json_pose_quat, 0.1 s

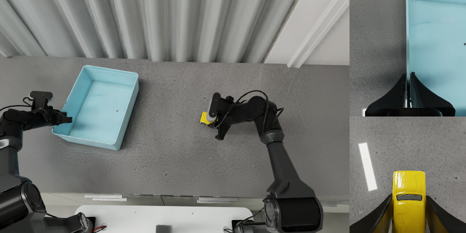R 352 -171 120, 25 45 -86, 95 -29 12, 41. L 376 387 87, 55 -18 -82, -16 -98 10, 4. Camera 9 -37 805, 46 0 -89, 2 -100 1
{"right": {"position": [0.352, -0.171, 0.120], "rotation": [0.108, -0.766, -0.585, -0.243], "gripper": 0.041}, "left": {"position": [0.376, 0.387, 0.087], "rotation": [0.073, 0.951, -0.064, 0.292], "gripper": 0.004}}

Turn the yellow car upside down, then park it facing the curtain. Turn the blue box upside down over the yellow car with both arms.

{"right": {"position": [0.353, -0.167, 0.136], "rotation": [0.109, -0.759, -0.587, -0.262], "gripper": 0.000}, "left": {"position": [0.372, 0.380, 0.084], "rotation": [0.096, 0.945, -0.125, 0.285], "gripper": 0.000}}
